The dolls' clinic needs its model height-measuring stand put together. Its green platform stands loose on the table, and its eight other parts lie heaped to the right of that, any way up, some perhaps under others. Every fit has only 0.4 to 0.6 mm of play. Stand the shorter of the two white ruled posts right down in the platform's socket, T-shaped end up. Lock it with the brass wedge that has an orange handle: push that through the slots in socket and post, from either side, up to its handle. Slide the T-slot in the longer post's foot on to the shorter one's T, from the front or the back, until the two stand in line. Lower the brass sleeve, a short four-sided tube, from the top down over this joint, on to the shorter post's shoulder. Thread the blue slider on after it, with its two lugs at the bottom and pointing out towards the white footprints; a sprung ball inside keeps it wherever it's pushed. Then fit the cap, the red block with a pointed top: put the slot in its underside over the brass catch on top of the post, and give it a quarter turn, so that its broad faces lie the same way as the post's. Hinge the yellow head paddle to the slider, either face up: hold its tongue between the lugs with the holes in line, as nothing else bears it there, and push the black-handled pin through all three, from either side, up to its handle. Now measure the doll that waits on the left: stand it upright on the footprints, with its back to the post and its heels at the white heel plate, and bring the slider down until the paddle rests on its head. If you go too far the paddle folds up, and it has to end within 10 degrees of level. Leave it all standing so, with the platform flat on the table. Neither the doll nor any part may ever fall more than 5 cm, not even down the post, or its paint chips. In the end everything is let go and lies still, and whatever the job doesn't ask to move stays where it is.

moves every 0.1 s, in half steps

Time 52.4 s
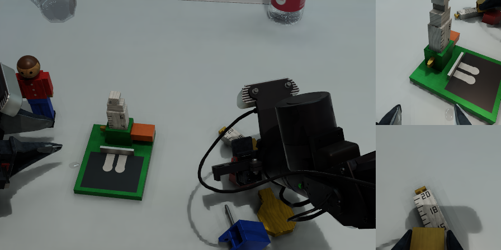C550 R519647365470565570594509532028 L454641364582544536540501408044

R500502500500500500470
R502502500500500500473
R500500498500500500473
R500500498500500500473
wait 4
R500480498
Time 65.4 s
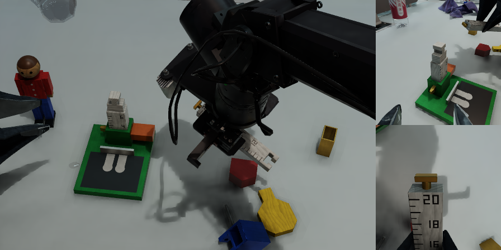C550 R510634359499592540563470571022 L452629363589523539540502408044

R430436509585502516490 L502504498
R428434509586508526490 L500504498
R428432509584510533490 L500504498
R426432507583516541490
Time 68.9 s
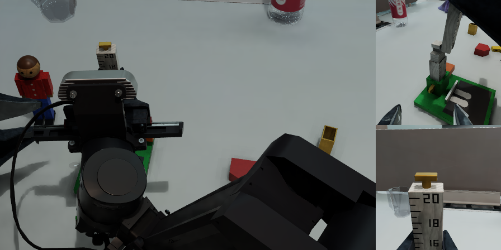C550 R474611366497487599600499503022 L452629363589523539540502408044

R498508502
R498508502
R498508502
R498504502
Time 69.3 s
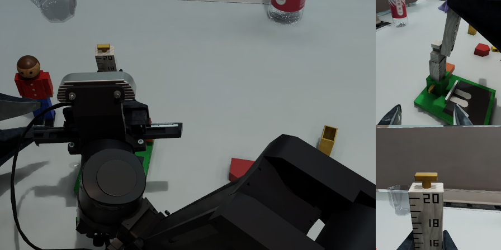C550 R474612366497487599600498503022 L452629363589523539540502408044

R498504502
R496504502
R492504503
R492504503
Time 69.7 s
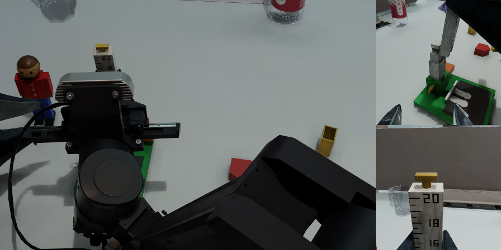C550 R473612366497487599600499503022 L452629363589523539540502408044

R492504503
R496504502498502498490
R496504502496504498490
R498502504494504498490
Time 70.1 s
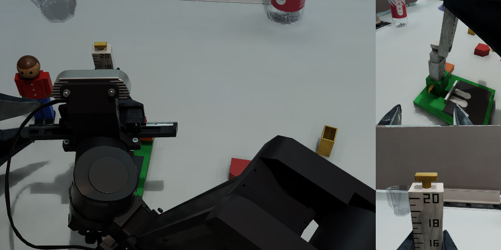C550 R473612367499488599600499501022 L452629363589523539540502408044

R498504504494504498490
R498504506492506501490
R498504506492506501490
R498504506492506501490
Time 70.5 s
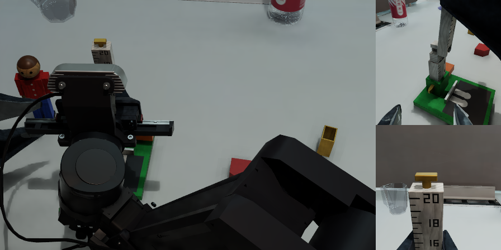C550 R473611368504491600600499496022 L452629363589523539540502408044

R498504506492506501490
R498502506490506501490
R498502506490506501490
R500504506492506501490
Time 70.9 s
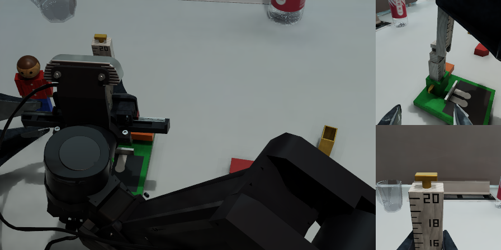C550 R473611369509496600600499491022 L452629363589523539540502408044

R500502506492506501490
R503502508492506501490
R505500512492506501490
R503500508494504500490
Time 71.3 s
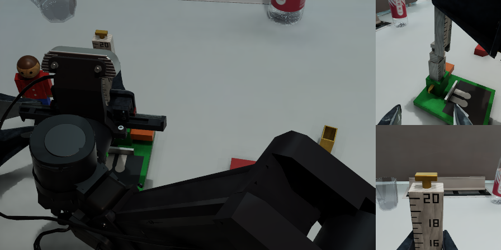C550 R473611370513500599599499487022 L452629363589523539540502408044

hold
hold
hold
hold
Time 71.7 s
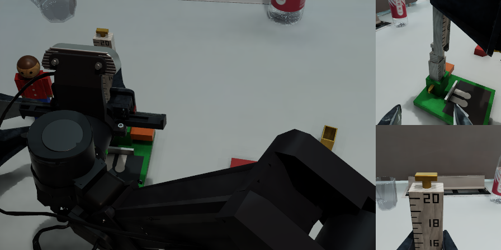C550 R473611371514501599599499486022 L452629363589523539540502408044

hold
hold
hold
R500500504
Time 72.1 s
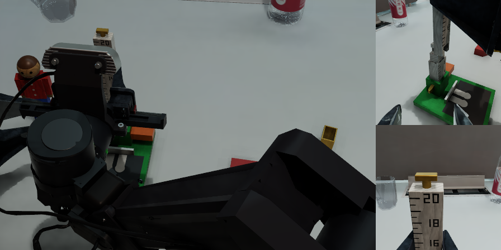C550 R473612371514501599599499486022 L452629363589523539540502408044

R501500508
R501500510
R499500510
R500500506
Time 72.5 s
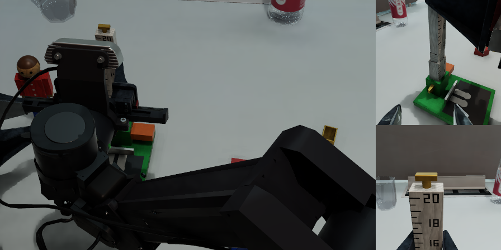C550 R473612373513502599599499487022 L452629363589523539540502408044

hold
hold
hold
R500500500502502500517
R500500500502502500517
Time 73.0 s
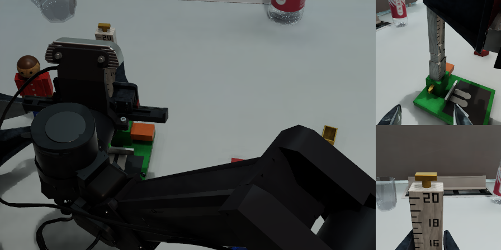C550 R473612373513502599599499487030 L452629363589523539540502408044

R500500500502500500514
hold
hold
hold
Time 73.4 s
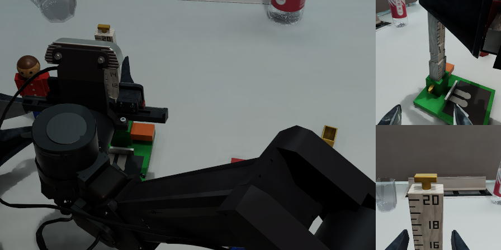C550 R473611373513501599599499487038 L452629363589523539540502408044

hold
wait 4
R499500482
R498500462
R500490446498500502500
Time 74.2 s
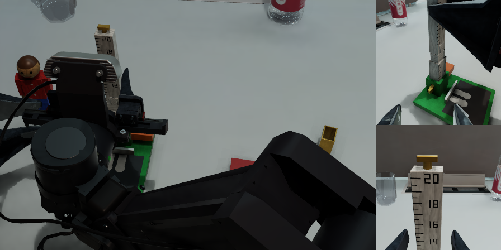C550 R473614369513502599599497487038 L452629363589523539540502408044

R506474441
R542472443498506504500
R574480443494510504500
R603492453490514507500
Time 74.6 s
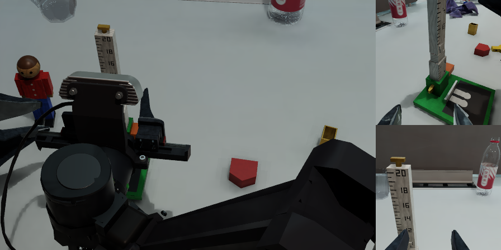C550 R483611357516505599599497484038 L452629363589523539540502408044

R614508461490514507500
R619528474488514505500
R621538484486514505500
R620546494486514507500
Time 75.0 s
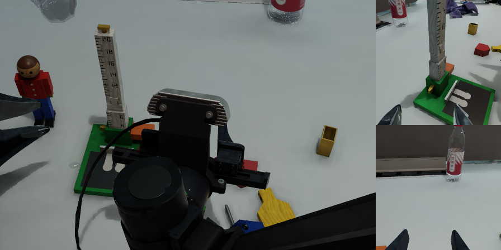C550 R506616353525513596597497475038 L452629363589523539540502408044

R616552498486514507500
R611560505486514507500
R605562509489514509500
R599570518489512509500
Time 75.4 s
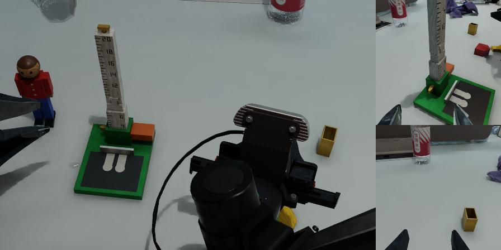C550 R529628354535523591594496465038 L452629363589523539540502408044

R596570524491512511500
R578570527491510509500
R562562528495508508500
R540548523496504506500
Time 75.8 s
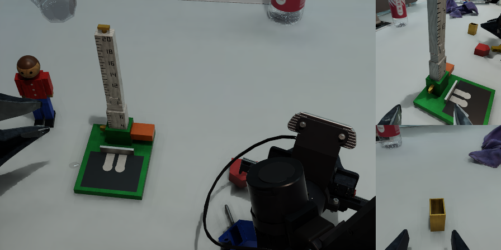C550 R545641359541530586591497458038 L452629363589523539540502408044

R527534518
R511516509
R500504506
hold
